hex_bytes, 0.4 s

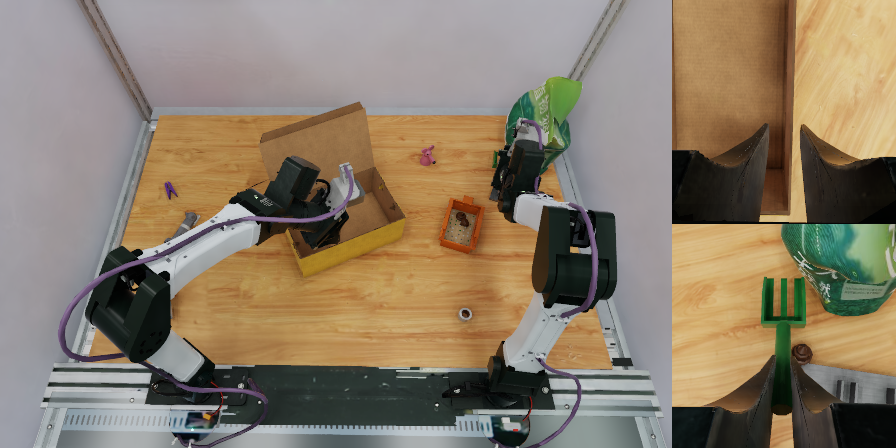R 400 879 653, 22 47 85, 97 0 -25, 13. L -14 823 450, 66 71 26, 41 -5 -91, 23. Camera 956, -1 87 50, 100 1 0

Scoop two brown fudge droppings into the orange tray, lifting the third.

75C81E8368008157F7FFF800800800800800800BA4
